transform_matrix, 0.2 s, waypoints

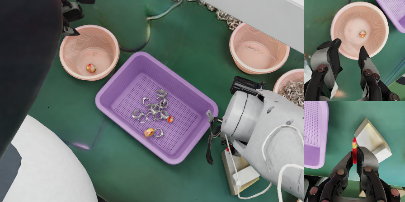R 384 -199 120, 9 3 -100, 31 -95 0, 6. L 359 250 181, 30 -29 -91, -70 -71 -1, 27. Camera 128 -173 949, 25 20 -95, 63 -78 0
right matrix: 0.945 0.312 0.094 0.384 0.311 -0.950 0.029 -0.199 0.099 0.002 -0.995 0.120; gripper: 0.006
left matrix: 0.642 -0.704 0.304 0.359 -0.639 -0.711 -0.294 0.250 0.423 -0.006 -0.906 0.181; gripper: 0.027

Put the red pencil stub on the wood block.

right matrix: 0.937 0.336 0.094 0.389 0.334 -0.942 0.034 -0.228 0.100 -0.001 -0.995 0.094; gripper: 0.000
left matrix: 0.642 -0.703 0.304 0.359 -0.640 -0.711 -0.293 0.250 0.422 -0.006 -0.907 0.180; gripper: 0.026
